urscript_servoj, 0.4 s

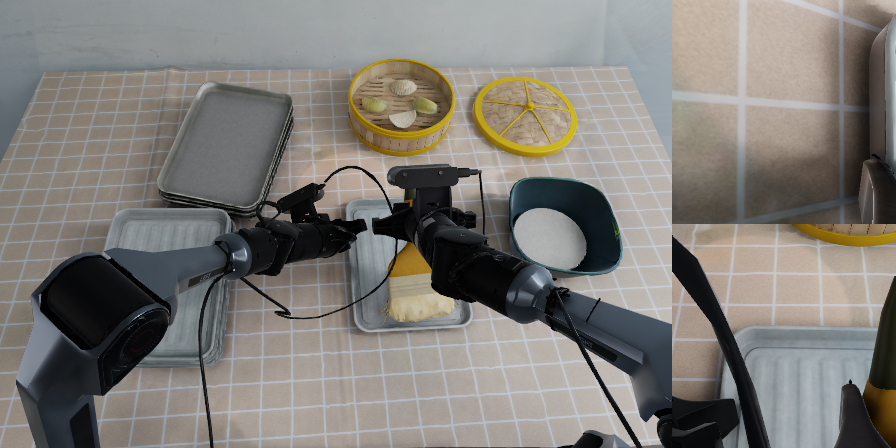R joints 38 90 -51 -63 27 85, 369 -130 129, 73 5 -68, 6 -100 0, 29. L joints -36 117 -67 -92 7 41, 383 -31 17, 45 -52 -73, 3 -81 59, 6. Camera -3 -2 727, 50 -1 -86, -2 -100 0
servoj([0.6686, 1.5733, -0.8902, -1.1059, 0.4756, 1.4831]) # right
rq_move(180) # right
servoj([-0.6323, 2.0392, -1.1618, -1.6140, 0.1264, 0.7235]) # left
rq_move(240) # left

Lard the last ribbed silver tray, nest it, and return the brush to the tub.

servoj([0.5353, 1.4522, -1.0508, -0.8366, 0.6745, 1.1687]) # right
rq_move(255) # right
servoj([-0.6298, 2.0278, -1.1591, -1.5744, 0.1290, 0.6762]) # left
rq_move(255) # left
